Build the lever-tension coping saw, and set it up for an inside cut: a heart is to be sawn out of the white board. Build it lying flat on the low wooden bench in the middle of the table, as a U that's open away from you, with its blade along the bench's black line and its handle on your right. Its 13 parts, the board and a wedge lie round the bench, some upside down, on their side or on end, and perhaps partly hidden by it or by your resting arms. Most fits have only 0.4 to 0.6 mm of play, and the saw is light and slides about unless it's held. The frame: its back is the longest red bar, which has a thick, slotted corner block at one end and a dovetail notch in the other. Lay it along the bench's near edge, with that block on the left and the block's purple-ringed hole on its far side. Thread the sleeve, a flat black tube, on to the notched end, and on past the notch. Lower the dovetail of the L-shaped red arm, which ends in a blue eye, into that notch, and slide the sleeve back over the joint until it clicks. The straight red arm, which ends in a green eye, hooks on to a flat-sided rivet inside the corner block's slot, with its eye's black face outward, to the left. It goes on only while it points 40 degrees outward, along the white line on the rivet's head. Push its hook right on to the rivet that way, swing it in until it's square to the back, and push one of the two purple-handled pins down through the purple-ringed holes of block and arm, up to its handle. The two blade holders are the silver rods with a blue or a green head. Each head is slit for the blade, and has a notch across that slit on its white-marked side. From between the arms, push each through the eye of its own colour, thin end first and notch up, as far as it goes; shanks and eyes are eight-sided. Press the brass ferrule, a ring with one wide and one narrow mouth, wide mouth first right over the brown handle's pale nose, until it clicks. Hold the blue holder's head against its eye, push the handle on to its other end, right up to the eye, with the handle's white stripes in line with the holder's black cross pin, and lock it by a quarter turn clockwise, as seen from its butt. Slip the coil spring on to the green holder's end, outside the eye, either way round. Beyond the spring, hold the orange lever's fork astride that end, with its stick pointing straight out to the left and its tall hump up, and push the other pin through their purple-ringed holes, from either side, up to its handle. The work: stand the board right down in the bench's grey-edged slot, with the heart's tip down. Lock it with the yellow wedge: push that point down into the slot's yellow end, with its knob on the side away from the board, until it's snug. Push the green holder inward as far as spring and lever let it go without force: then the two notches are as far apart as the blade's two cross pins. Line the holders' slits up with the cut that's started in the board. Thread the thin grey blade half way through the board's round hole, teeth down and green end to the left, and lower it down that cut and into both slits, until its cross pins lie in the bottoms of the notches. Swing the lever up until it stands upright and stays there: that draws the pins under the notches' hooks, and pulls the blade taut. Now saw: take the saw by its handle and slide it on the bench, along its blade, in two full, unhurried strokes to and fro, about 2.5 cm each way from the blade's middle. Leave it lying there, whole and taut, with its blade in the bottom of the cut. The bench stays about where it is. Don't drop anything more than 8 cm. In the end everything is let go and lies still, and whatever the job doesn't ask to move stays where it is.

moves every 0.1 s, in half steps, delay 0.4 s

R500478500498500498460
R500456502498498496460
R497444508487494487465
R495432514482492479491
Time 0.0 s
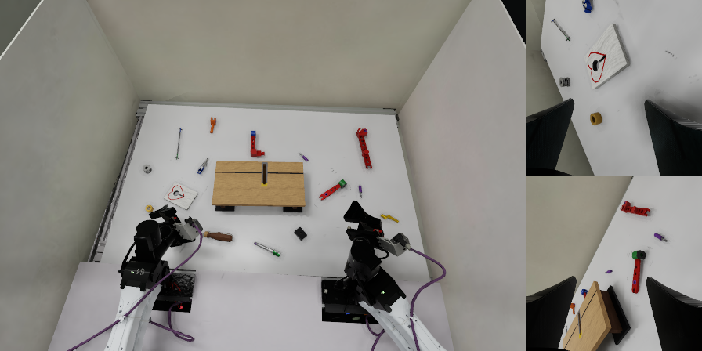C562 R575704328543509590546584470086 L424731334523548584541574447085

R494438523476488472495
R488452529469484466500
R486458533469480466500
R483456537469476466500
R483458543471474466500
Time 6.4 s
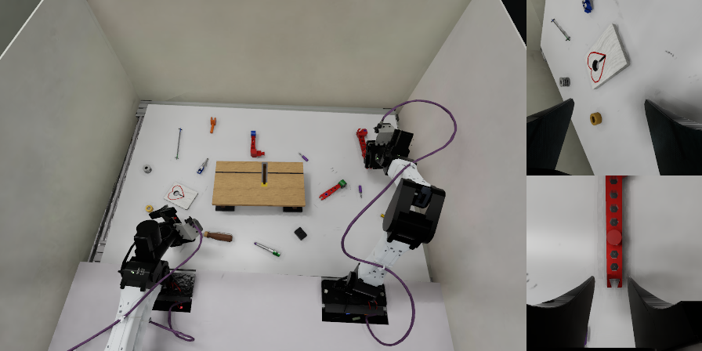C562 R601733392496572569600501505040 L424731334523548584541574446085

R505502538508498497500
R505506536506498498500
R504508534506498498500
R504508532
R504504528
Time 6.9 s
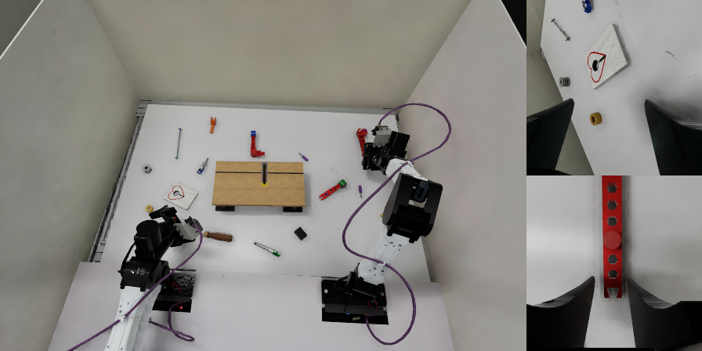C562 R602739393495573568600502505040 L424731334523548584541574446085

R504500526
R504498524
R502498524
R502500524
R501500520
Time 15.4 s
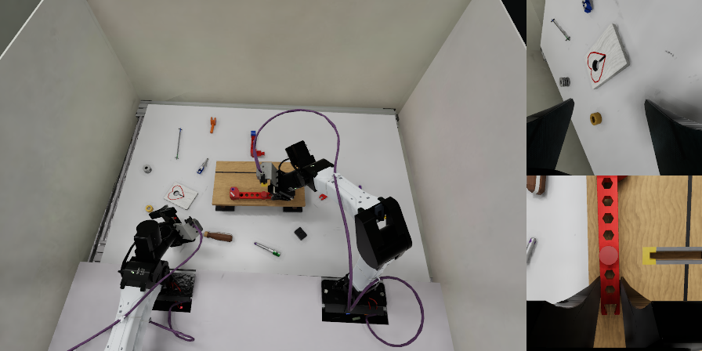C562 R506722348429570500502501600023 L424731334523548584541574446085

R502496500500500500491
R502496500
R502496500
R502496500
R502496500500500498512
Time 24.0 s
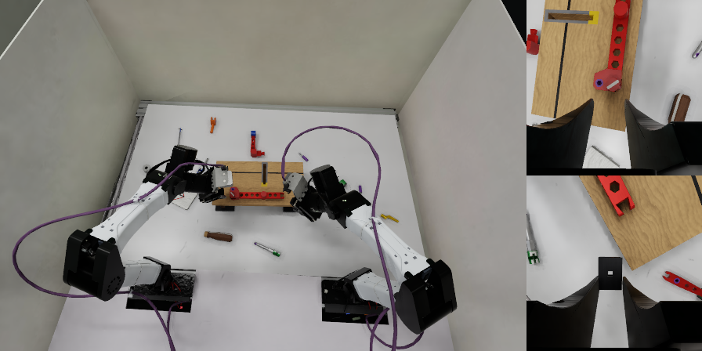C562 R530716336450581530546496589027 L472712348577561515510513401036

R481546481495462520490 L519488487495506488500
R480546475493476517490 L513494483493506490500
R482534477493486513490 L511494481491506493500
R483520483493490511490 L511494481491506493500
R485508487493494509490 L511496483493504492500
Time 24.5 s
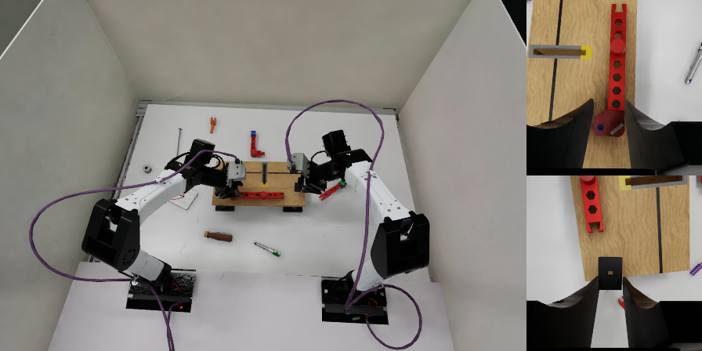C562 R531713351434575508509497600027 L483716351584555504503504400036

R487504487493496509490 L507498487494504494500
R487506487490496507490 L503500492
R487506485490496507490
R489506485490496507490
R495504488492498505490
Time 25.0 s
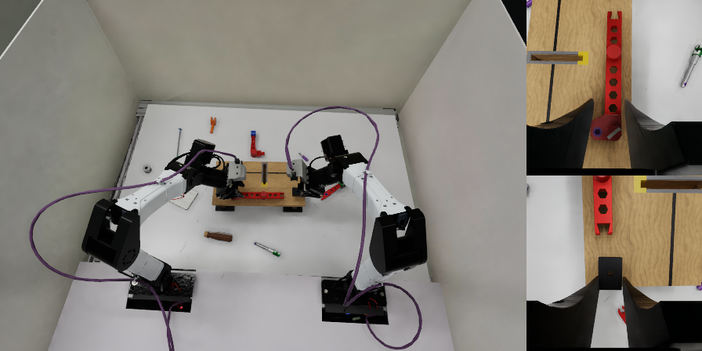C562 R530717350432573504502496600027 L484715350585552502501502400036

R499500490494500502490 L498502502
R499502490 L498502502
R501502490
R502502494
R504502496
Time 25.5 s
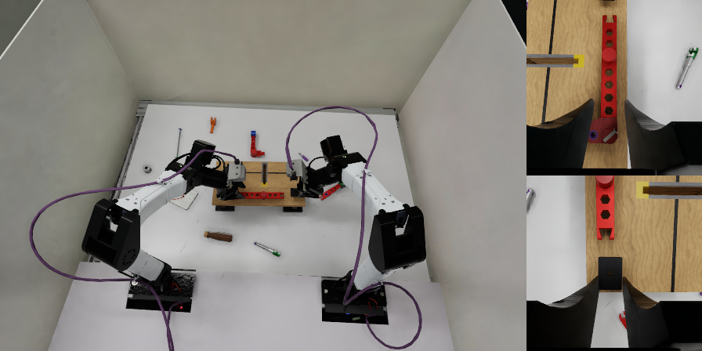C562 R528718349429571501500499600027 L485715349586551500500501400036

hold
hold
hold
hold
R500512500500498496490 L508508503
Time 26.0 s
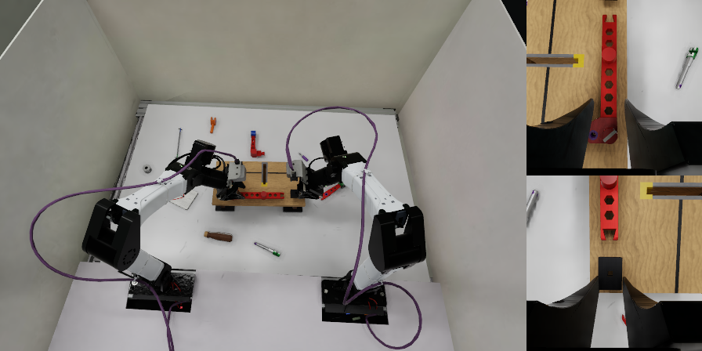C562 R528718348429571500500500600027 L485715349586551500500500400036

R500526500499496492490 L518516505
R498524502500498494490 L522524504
R496522502500498494490 L522526504
R494512506504498494490 L514522505506496500500
R489504509506498496490 L511522507506496500500
R487504511508498495490 L509520509506496500500
R487504513508500495490 L509514509506496502500
R487504513506500496490 L505512508506496502500
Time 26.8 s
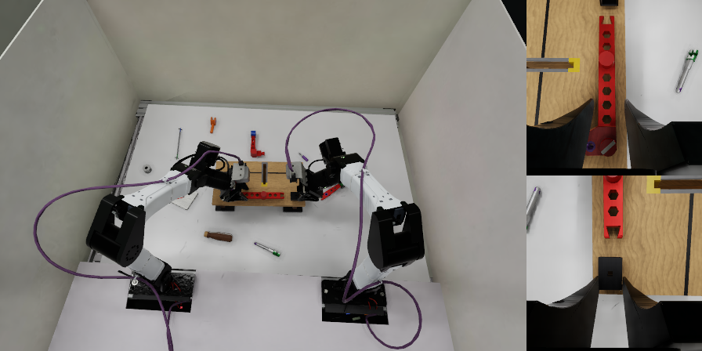C562 R528721347430571497500504600027 L487718348586551498498498400036

R487504513506502496490 L502508506504496502500
R487504513506502494490 L500508506
R489504515506502494490 L500508506
R493504515506502494490 L500508504
R497504516506502496490 L500506504504498502474
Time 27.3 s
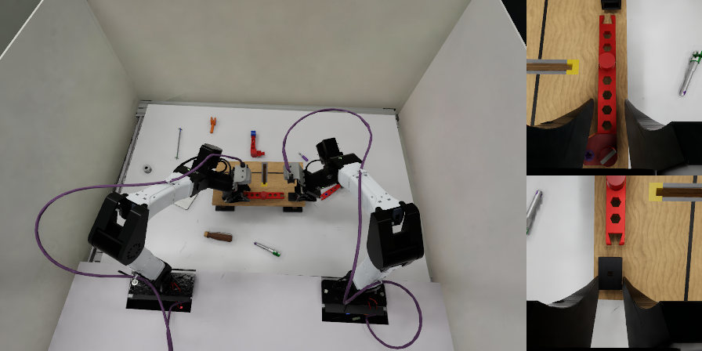C562 R526721346430571497499503600027 L489720348587550499499499400036

R499504516508502495490 L500504502502498502474
R499504516508502495490 L500500502502500502481
R499502514506502496490 L500500502502500502489
R499502510 L498500502502500502489
R498502506 L498500502502500500489
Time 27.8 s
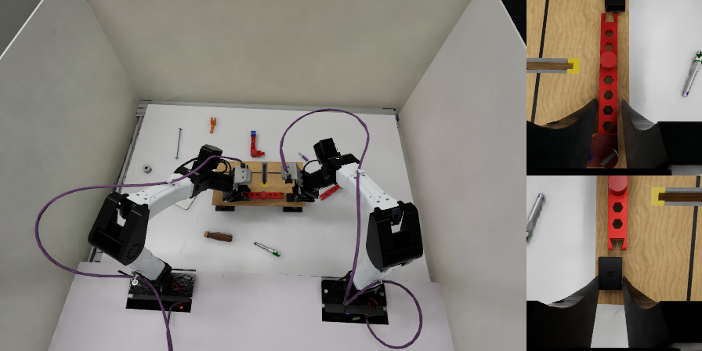C562 R525721346430571496499504600027 L489721349586550500500500400022

R498498504 L498502502
R498496504 L498504502
R498496502 L498504502
R500496502 L498504500
R500496502 L498504500
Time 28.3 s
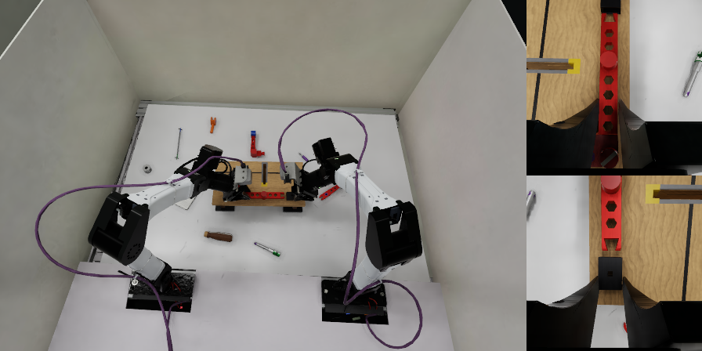C562 R525722348431573498499502600027 L489721349586550500500500400022

R498496502 L498504500
R500496502 L498504500
R500496502 L498504500
R498496502 L498504500
R500496502 L498504500
R500496502 L498504500
R498496502 L498504498
R498496502 L498504498
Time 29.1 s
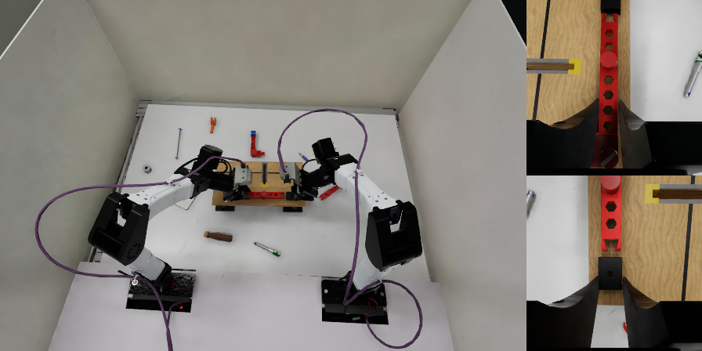C562 R525722348432573498500502600027 L489721349587550501500501400022

R500496502 L498504498
L498504498
L498504498
L498504498
L498504498
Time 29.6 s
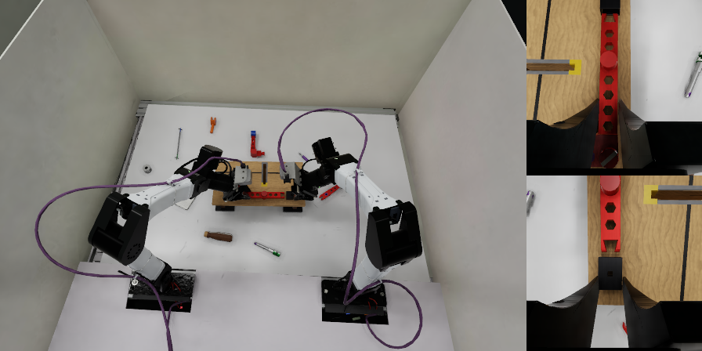C562 R525721348431573499500501600027 L489721349587550501500501400022

R498500498 L498504498
R494500498500498500490 L498504498
R492500499 L498504498
R490500499 L498504498
R490500499 L498504498
R488502499 L498504498
R488502499 L498504498
R488502497 L498504498
R488502499 L498504498
R488502501 L498504498
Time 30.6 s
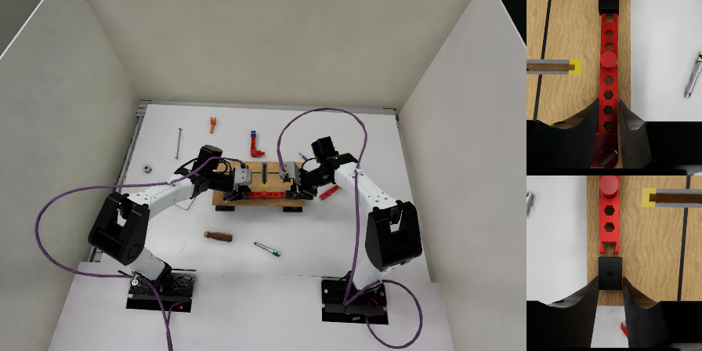C562 R524721349431573499499500600027 L489721349587550501500501400022

R488502501 L498504498
R488502503 L498504498
R488502503 L498504498
R490502503 L498504498
R490500503 L498504498
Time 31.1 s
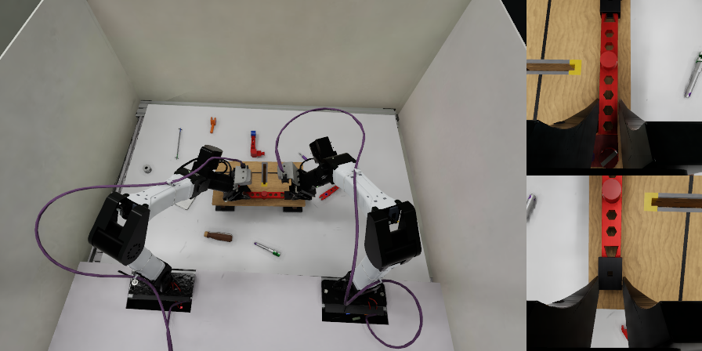C562 R523721348431573498498501600027 L489721349587550501500501400022

R492500501 L498504498
R492500503 L498504498
R494500502 L496504498
R496500500 L498504498
L498504498
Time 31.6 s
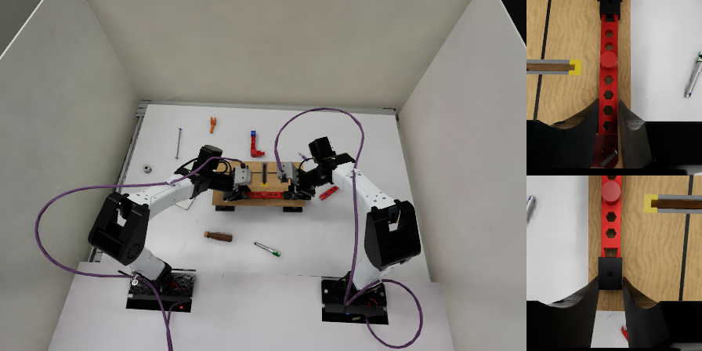C562 R523721348431573498499501600027 L489721349587550501500501400022

L498504498
L498504498
L498504498
L498504498
L498504498
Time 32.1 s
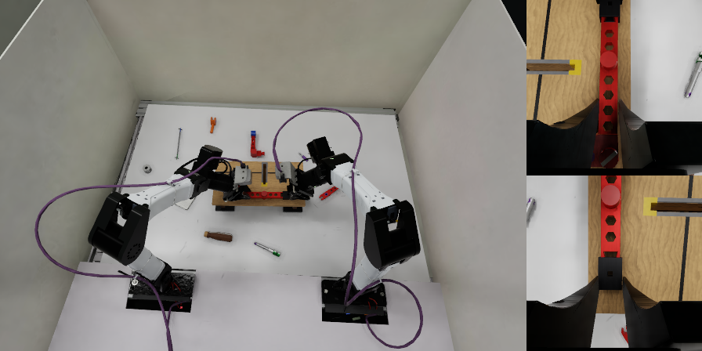C562 R522721348432573498499501600027 L489721349587550501500501400022

L498504498
L498504498
R492500501 L498504498
R482500501
R474498502
R472498502
R470498502
R470498502
R470498502
R462498503
R456498501
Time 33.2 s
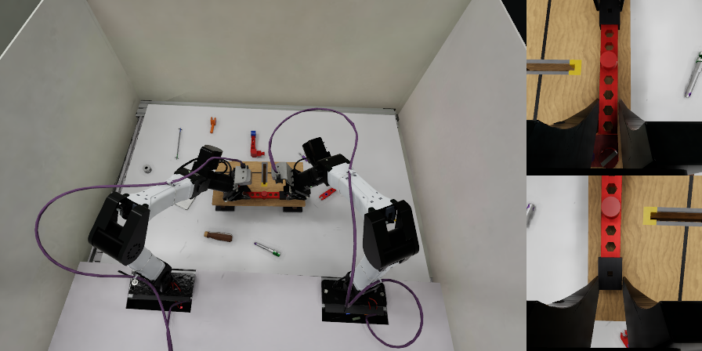C562 R518721348432573499498500600027 L489721349587549501500501400022

R450498502500498506490
R448498500501496508490
R444498500501494510490 L502502496
R438498500503492512490 L502502496
R434498499501490514490 L502502496
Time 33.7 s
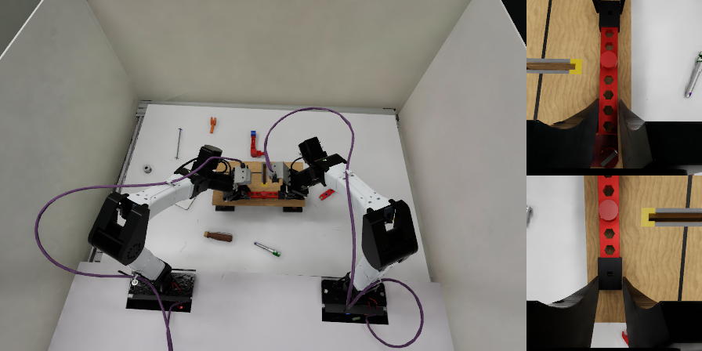C562 R518721349435576500501501600027 L489721349587549501501501400022

R436496499501490516490 L504502496
R436496499501488518490 L506502498500502500490
R436496499501488518490 L506500496
R436496499501488518490 L506500496
R438496498501488520490 L506502496
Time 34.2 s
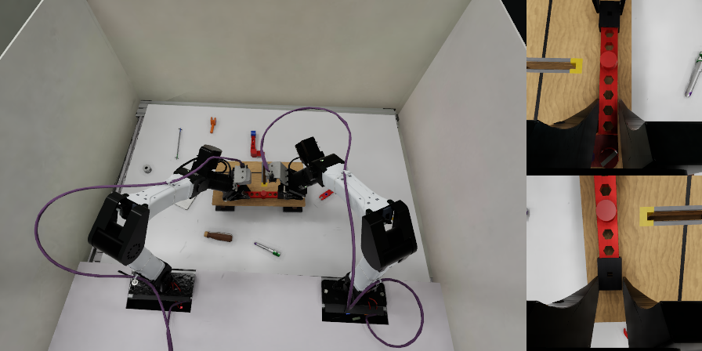C562 R517721349438578502504501600027 L489721349587550501501501400022

R438496498501488520490 L506502496
R438496498501488520490 L506502496
R436496499501488520490 L506500496
R436496499501488520490 L506500496
R436496499501488520490 L506502498
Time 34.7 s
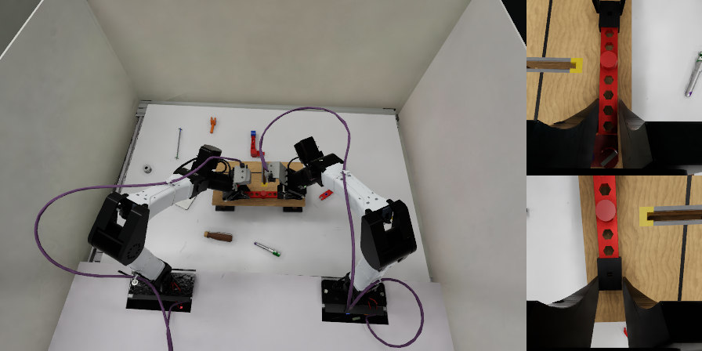C562 R517721349439579502504501600027 L489721349587550501501501400022

R436496499501488520490 L506500496
R438496498501488520490 L506500496
R438496498501488520490 L506502498
R438496498501488520490 L506502498
R438496498501488520490 L506500496
R436496499501488520490 L506502496
R436496499501488520490 L506500498
R500500500500500500490 L500500500500500500490
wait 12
R500500500
hold
hold
hold
hold
hold
hold
R502500500500496502490
R504498502500494506490 L500502500
R508498501499490508490
R510498501499488510490
R510498501499490510490
R514498499498494506490
R512496497
R508498497
R504498498
R502496498
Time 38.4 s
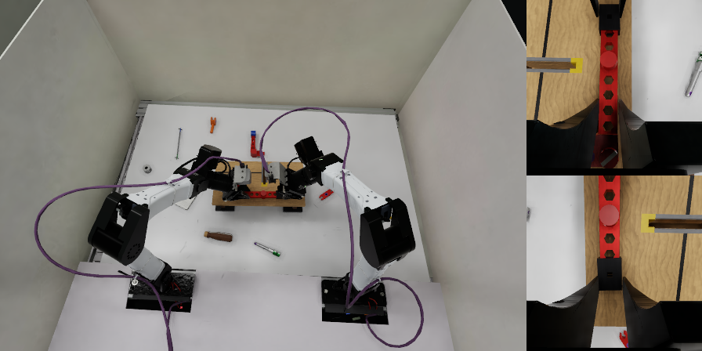C562 R516722349436577500499500600027 L489721349587550501501501400022

R500496500
R498496500
R494496500
R490496501
R488496499
R486496499
R488496501
R490496501
R492496501
R492496501
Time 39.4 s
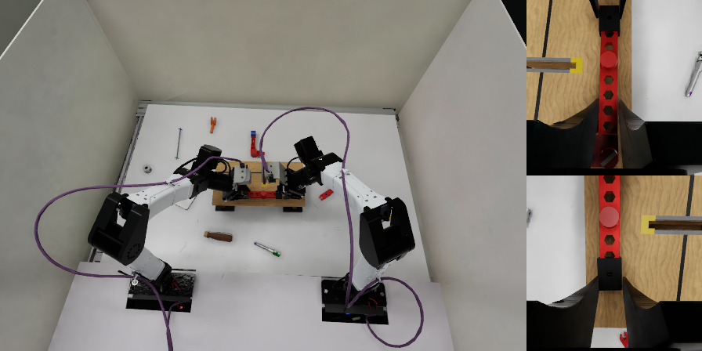C562 R515722349436576499499500600027 L489721349587550501501501400022

R494496500
R494496500
R496496500
R496496500
R498496500
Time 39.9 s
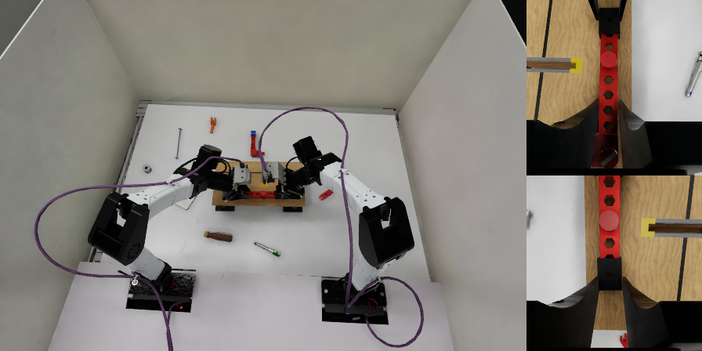C562 R515722349435576499499501600027 L489721349587550501501501400022

R498496500
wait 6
R492496501 L502502500
R488496499 L504502498
R482498499500502500490 L504502498
R478498500 L504502498
R474498500 L504502498
R474498500500502502490 L504502498
R474498498 L504502498
R476498498500504500490 L504502498
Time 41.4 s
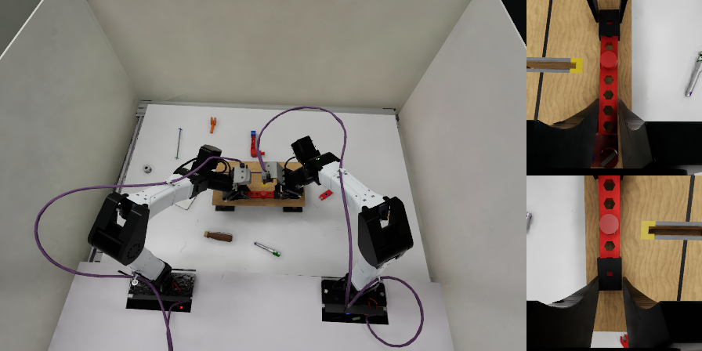C562 R514721349436577499499501600027 L489721349587550501501501400022

R482500499 L504502498
R488500499 L504502498
R496500498 L504502498
hold
hold
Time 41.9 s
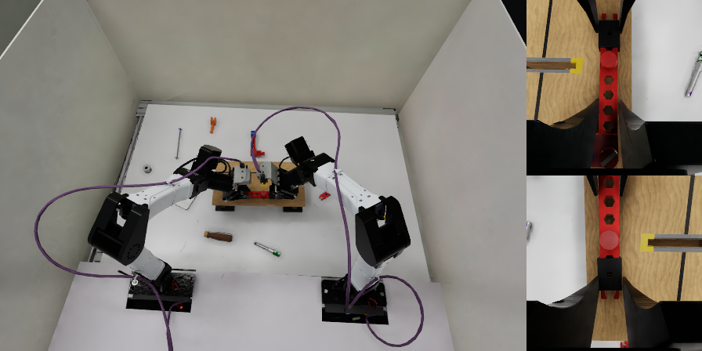C562 R510721349436577500500500600027 L489721349587549501501501400022

hold
hold
hold
hold
hold
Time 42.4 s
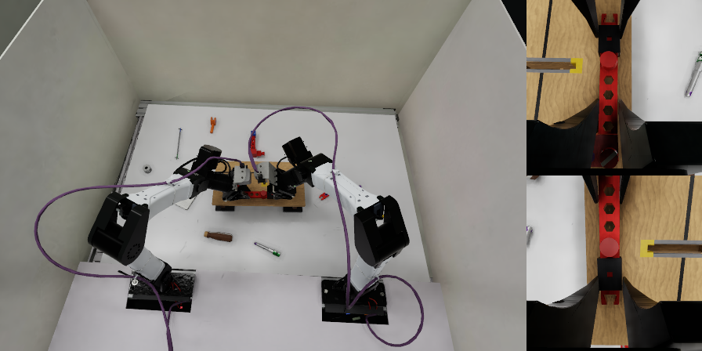C562 R508721349436577500500500600027 L489721349587549501501501400022

hold
hold
hold
hold
hold
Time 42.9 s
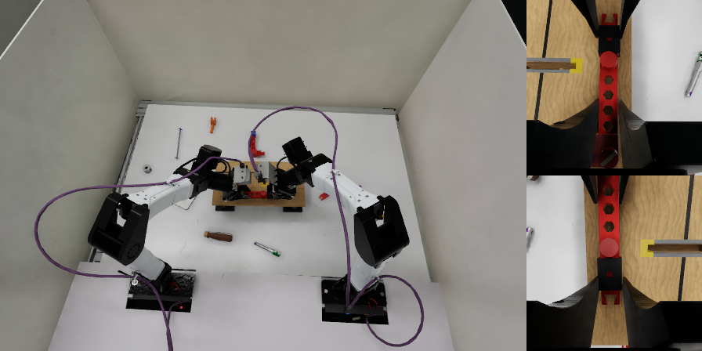C562 R508721349436577500501501600027 L489721349587549501501501400022

L502502500500500500514
L500500500
L500500500500500500513
R506500502 L504492502
R508500503 L506488502
R508500503 L506488500
R508500503 L506488500
R508500501 L498478500
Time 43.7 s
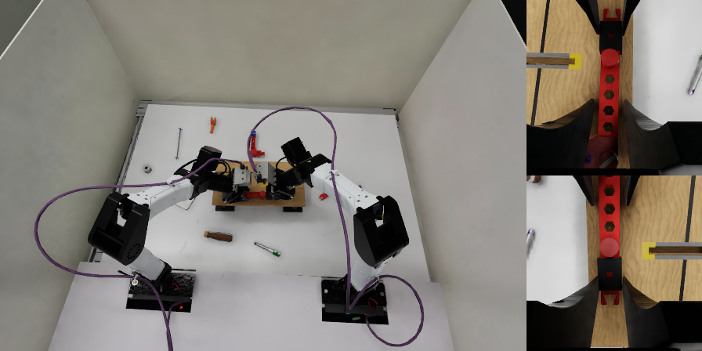C562 R507721348436577500501501600027 L488723349586551502502502400035

R506500502 L490466501
R506502500 L482450499
R504500500 L476436498
R504502500 L468412502
R504502500 L467394510502500494500
R504502500 L484402551498482504500
R504502500 L500418586491468515500
R504502500 L510446614486450523500
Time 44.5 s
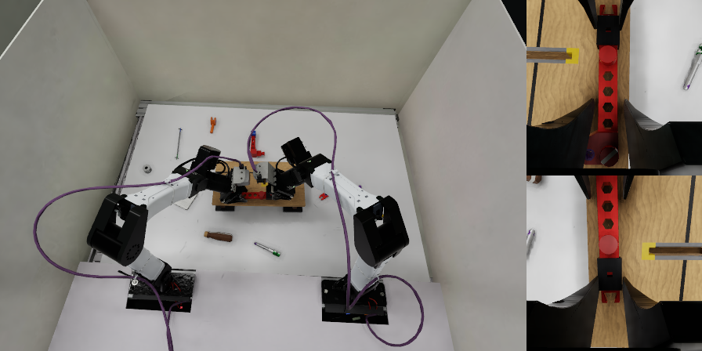C562 R507721348436577499501501600027 L485722349584554501502499400035

R504502500 L509478628478436530500
R504502500 L507498622476428530500
L509494622480422528500
L511488626488418523500
L511486630493414519500
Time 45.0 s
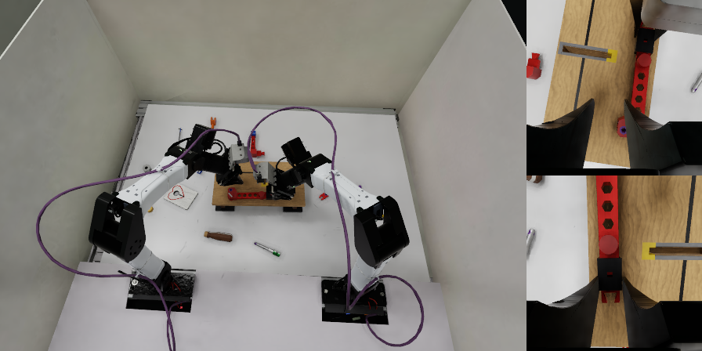C562 R507721348436577499500501600027 L483711364576563514521496402035

L509496626497412514500
L509502624501410512500
L511510620507410508500
L513510619512408503500
L514510615520408499500
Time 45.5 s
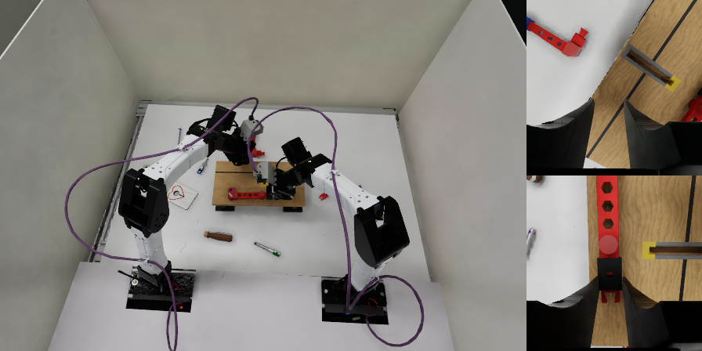C562 R508721348436577499500501600027 L485716386552579534562494422035

L514506617526408496500
L514502615533410492500
L514498615539410487500
L511498593535432487500
L510494578533452486500
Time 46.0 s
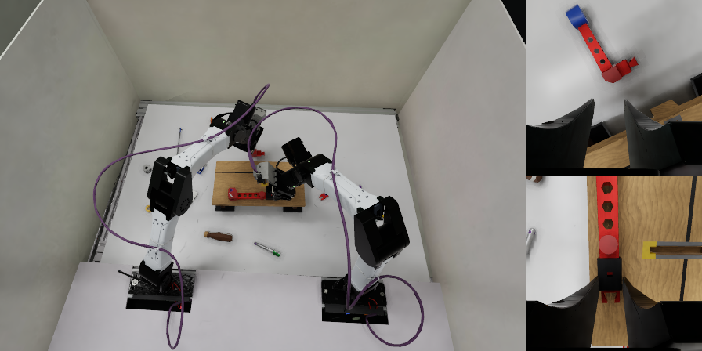C562 R508721348436577499500501600027 L487726402524583551590501456035

L508476558527470486500
L512456549525480486500
L513448543523486486500
L515448541523490486500
L515448539521492486500
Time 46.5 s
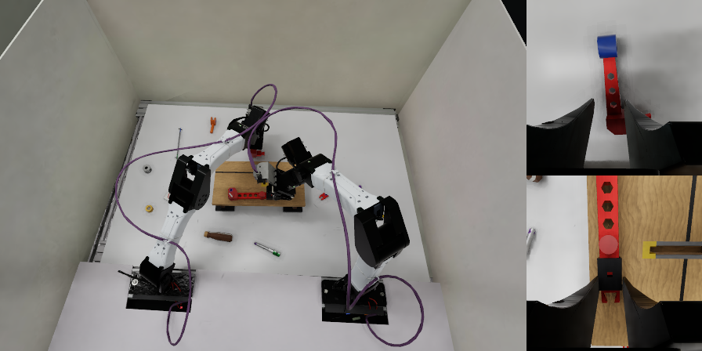C562 R508721348436577499500501600027 L488738413499578562600506493035

L515450537521494488500
L512454533517494489500
L510460525515496491500
L505472516510498495500
L500486506
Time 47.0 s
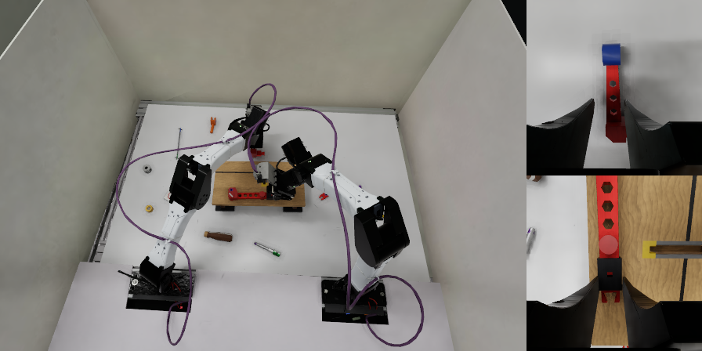C562 R508721348436577499500501600027 L488737416498576566600504497035

L498492500
L498492498
L498494498
L498494498
L498494498
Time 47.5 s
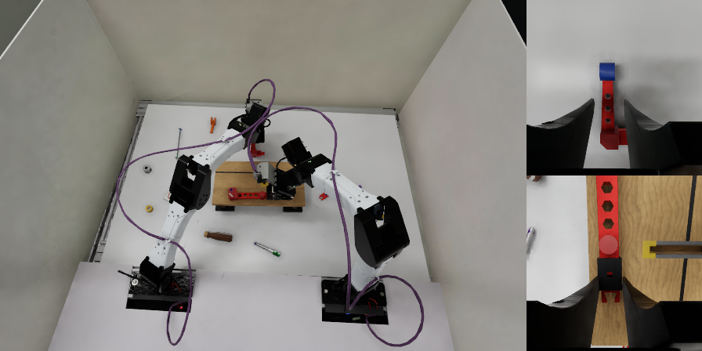C562 R508721348436577499500501600027 L490733419500571570600501500035

L500494498
L500494498
L498494498
L500494498
L500494498
L500494498
L498508502
L496522506
L495530510500498500500
L497530508
L499538510
L499544512
L497550512
L495556512
L495564514
L495570514
L493572513
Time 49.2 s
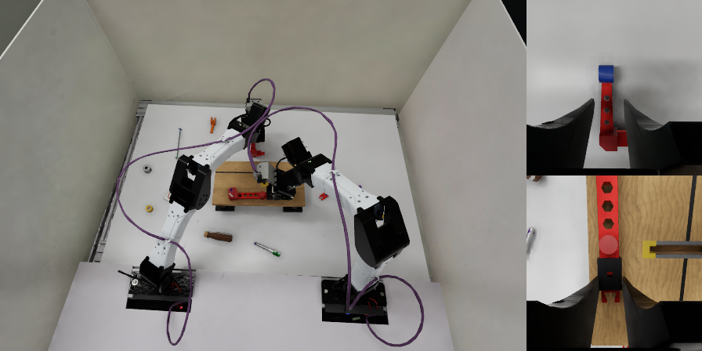C562 R508721348436577499500501600027 L490732420500570572600500500035

L493566511494500502500
L495556508
L495550508
L497550508
L497550508
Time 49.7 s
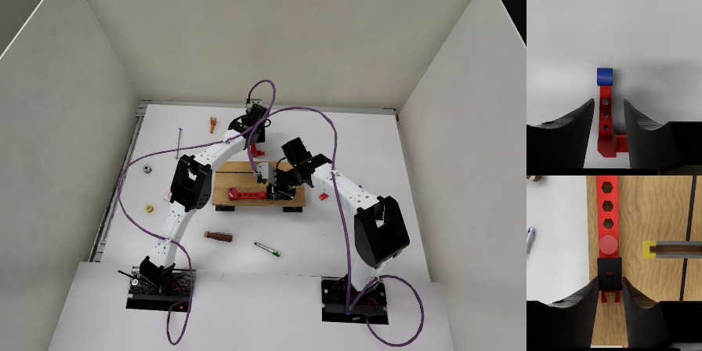C562 R508721348436577499500501600027 L490735421500570572600500500035

L496548506
L496534502496500502472
L500512500498502500472
L506492502502502498480
L504490500502502498492
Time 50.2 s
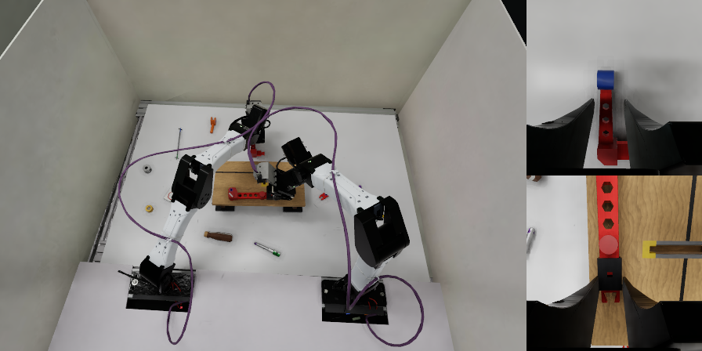C562 R508721348436577499500501600027 L490738422499570571600500501035

L504490500502502498492
L504492500502500498492
L502492498
L500492498
L500494498
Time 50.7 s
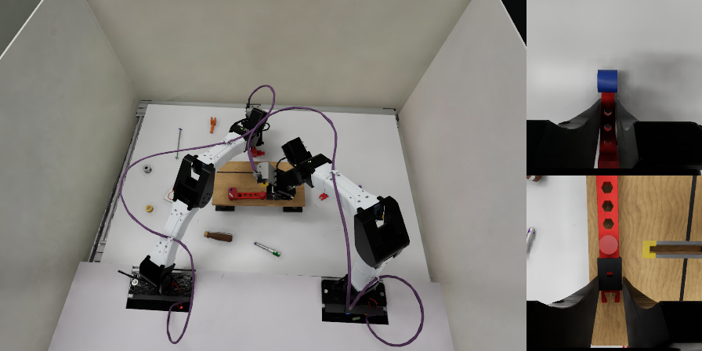C562 R508721348436577499500501600027 L489742422499571570600501500016

L500494498
L500494498
L500494496
L500494498
L500494498
L500494498
L500494498
L500494498
L500494498
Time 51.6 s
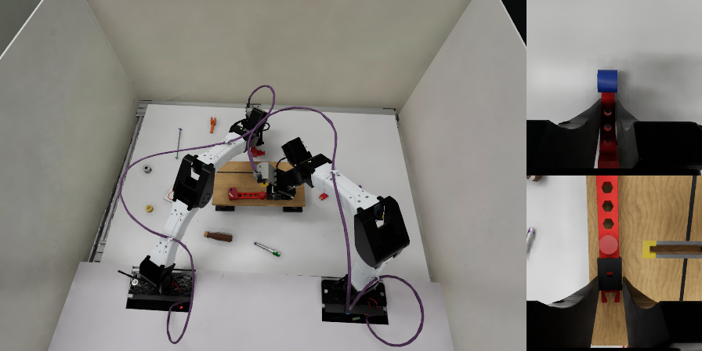C562 R508721348436577499500501600027 L489742422500571571600501500016

L500494498
R500500500500500500514 L500484498
L498472500
R500500500500500500513 L502454500502500496490
L506438502503498492490
R506486500 L522414500510494467490
R510474499 L538396499514492445490
R516458499 L547386491517490427490
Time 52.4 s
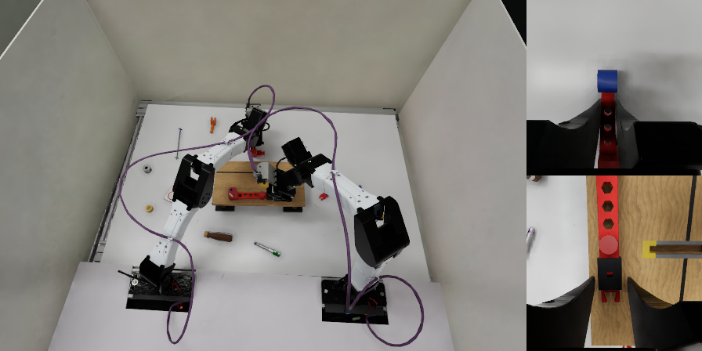C562 R508721348436577499500501600039 L489742422499571570600501500016

R518440499 L554380492520490414490
R520416501 L553380490519490408490
R522400496 L551380484519494406490
R538382465500500502491 L548378474517498405490
R553370432496502502491 L548372464515502403490
